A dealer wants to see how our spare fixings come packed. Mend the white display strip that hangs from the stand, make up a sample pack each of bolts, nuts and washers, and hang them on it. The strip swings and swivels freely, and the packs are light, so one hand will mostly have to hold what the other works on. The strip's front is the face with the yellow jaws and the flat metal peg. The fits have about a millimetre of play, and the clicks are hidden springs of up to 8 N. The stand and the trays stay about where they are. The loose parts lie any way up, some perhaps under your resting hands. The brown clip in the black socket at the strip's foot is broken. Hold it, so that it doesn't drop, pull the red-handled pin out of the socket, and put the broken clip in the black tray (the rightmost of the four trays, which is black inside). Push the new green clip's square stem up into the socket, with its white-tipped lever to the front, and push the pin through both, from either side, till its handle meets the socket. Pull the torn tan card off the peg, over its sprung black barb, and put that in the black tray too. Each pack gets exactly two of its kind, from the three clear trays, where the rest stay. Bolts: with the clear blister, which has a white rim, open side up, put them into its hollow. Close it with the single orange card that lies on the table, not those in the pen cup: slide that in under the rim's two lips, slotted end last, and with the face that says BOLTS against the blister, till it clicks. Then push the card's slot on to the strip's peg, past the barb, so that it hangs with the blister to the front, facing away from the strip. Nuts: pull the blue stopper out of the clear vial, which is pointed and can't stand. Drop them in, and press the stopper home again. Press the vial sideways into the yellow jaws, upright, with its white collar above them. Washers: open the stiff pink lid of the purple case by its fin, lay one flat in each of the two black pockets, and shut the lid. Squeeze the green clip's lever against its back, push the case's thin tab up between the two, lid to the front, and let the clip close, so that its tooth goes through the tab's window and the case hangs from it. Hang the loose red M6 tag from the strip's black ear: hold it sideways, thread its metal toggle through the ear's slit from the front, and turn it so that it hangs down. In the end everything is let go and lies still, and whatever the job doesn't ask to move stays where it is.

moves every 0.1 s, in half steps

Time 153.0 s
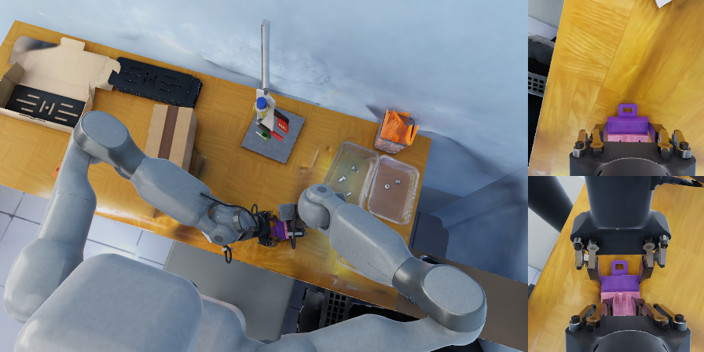C573 R519815303483599498485500599028e586691248 L515818302546588507485500599058e406718336

R492504494
R499502498
R499502498
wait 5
R501484497500500500528 L500482500
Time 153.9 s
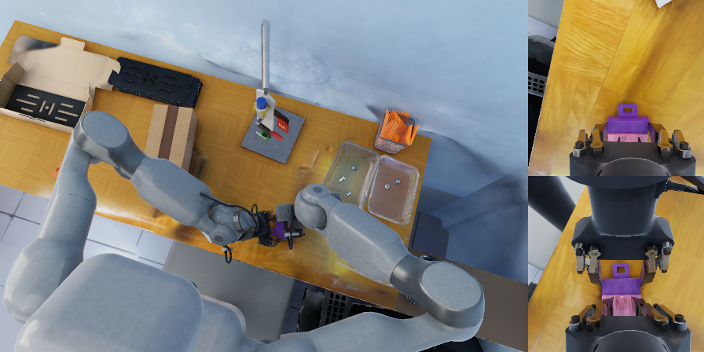C573 R518815303484599497484500599031e586691249 L514818302546588507485500599058e406718337

R501464497500500500528 L500464500
R521440505500500500520 L492442488488496502490
R543426513502502499506 L481434475474490505490
R554430560508508512500 L463446460456482509490
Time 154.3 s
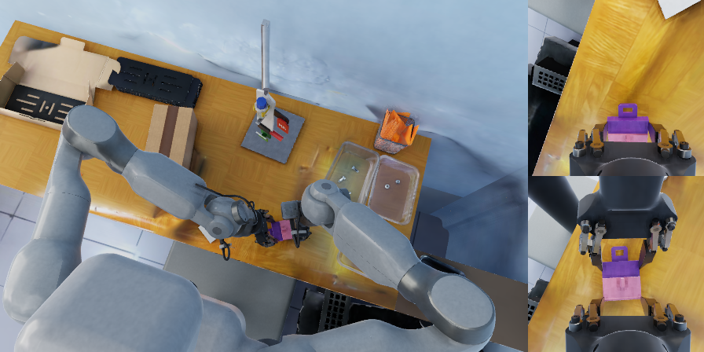C573 R522805303482598496483501599055e587688244 L511809298542591497479513597058e401714337

R557440597511514526500 L449464445445476513490
R551454629514522535500 L450468447441470512490
R532462637514524542500 L456462447439468508490e432494494
R518466633514528548500 L464458451439464502490e423500486
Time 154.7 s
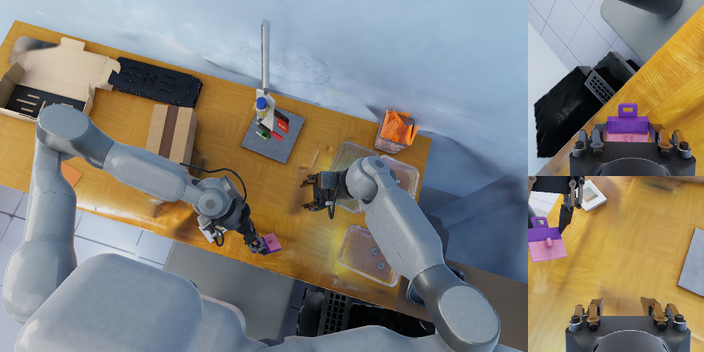C573 R528795327456589508498490599056e588690240 L501802287539586466457549575058e387713336

R511466630516530552500 L468454456442462499490
R500466612516530554500 L476452462444460496490
R496468599516528554500 L484452467444458492490
R488468580517528555500 L494452477447456489490
